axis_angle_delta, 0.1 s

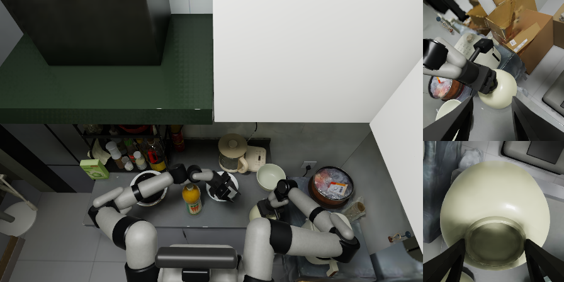R 301 -282 97, -3 2 -100, -28 96 3, 59. L 291 -114 318, -37 -73 -57, -62 65 -44, 39. Camera -108 -43 1290, 56 2 -83, 1 -100 -2

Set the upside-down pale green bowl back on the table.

right position: 0.2 -0.1 -0.1; rotation: 0.32 -0.91 0.26 0.4; gripper: 5.8
left position: 0.1 0.0 0.0; rotation: 0.76 -0.53 0.37 0.2; gripper: 4.1
